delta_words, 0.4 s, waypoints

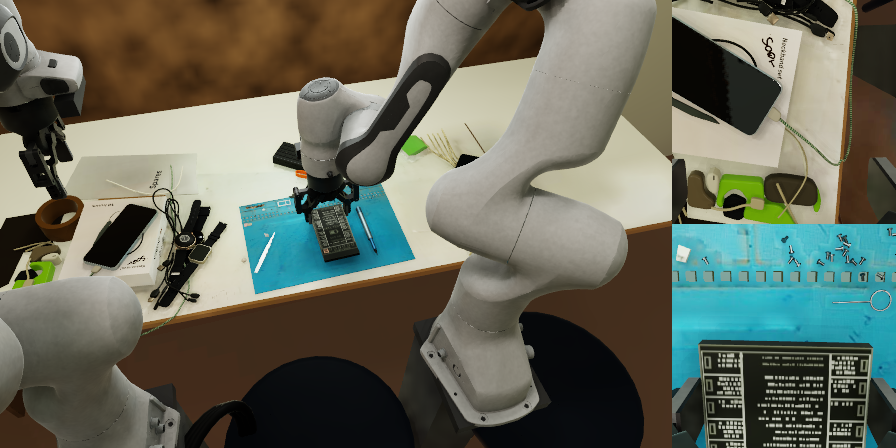R -17 816 715, 3 100 0, 97 -3 26, 74. L -437 546 561, -1 100 -5, 25 -5 -97, 85. Camera 849, 0 76 64, 100 0 0

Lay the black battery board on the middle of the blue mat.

R left 14 down 18 away 3 tipleft 2 close 40
